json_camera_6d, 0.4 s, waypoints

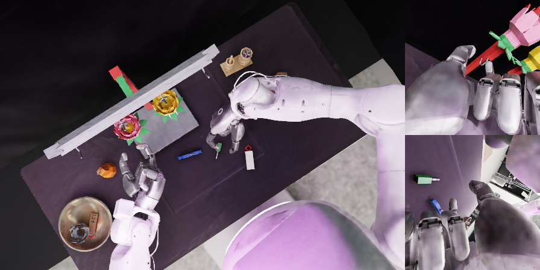R 75 42 941, 15 74 66, 86 23 -46, 40, tips -54 -69 197, -50 -118 198, -27 -77 97, -7 -80 91, 11 -88 81. L -197 47 801, -48 -86 -14, 87 -49 5, 33, tips -50 74 194, -48 115 194, -27 77 97, -6 80 92, 12 87 83. Camera 1045, 0 -8 -100
{"right": {"position": [0.075, 0.042, 0.941], "rotation": [0.485, -0.637, 0.599, 0.861, 0.227, -0.455], "gripper": 0.040, "thumb": [-0.054, -0.069, 0.197], "index": [-0.050, -0.118, 0.198], "middle": [-0.027, -0.077, 0.097], "ring": [-0.007, -0.080, 0.091], "little": [0.011, -0.088, 0.081]}, "left": {"position": [-0.197, 0.047, 0.801], "rotation": [0.109, 0.100, -0.989, 0.868, -0.495, 0.046], "gripper": 0.033, "thumb": [-0.050, 0.074, 0.194], "index": [-0.048, 0.115, 0.194], "middle": [-0.027, 0.077, 0.097], "ring": [-0.006, 0.080, 0.092], "little": [0.012, 0.087, 0.083]}}

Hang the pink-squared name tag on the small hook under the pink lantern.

{"right": {"position": [0.111, 0.057, 0.962], "rotation": [0.263, -0.908, 0.326, 0.952, 0.188, -0.243], "gripper": 0.042, "thumb": [-0.054, -0.069, 0.197], "index": [-0.050, -0.118, 0.197], "middle": [-0.027, -0.077, 0.097], "ring": [-0.007, -0.080, 0.091], "little": [0.011, -0.088, 0.081]}, "left": {"position": [-0.198, 0.047, 0.801], "rotation": [0.109, 0.100, -0.989, 0.868, -0.494, 0.046], "gripper": 0.036, "thumb": [-0.050, 0.074, 0.194], "index": [-0.048, 0.115, 0.194], "middle": [-0.027, 0.077, 0.097], "ring": [-0.006, 0.080, 0.092], "little": [0.012, 0.087, 0.083]}}
